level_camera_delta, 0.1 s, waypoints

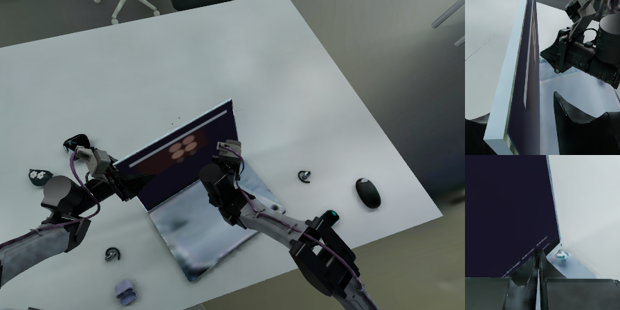R 5 826 435, 16 21 96, 99 2 -17, 0. L -213 708 326, 82 -4 57, 55 -21 -81, 31. Camera 895, 1 88 47, 100 -1 0

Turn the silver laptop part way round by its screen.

R505504503498500499500 L499505506499499500469
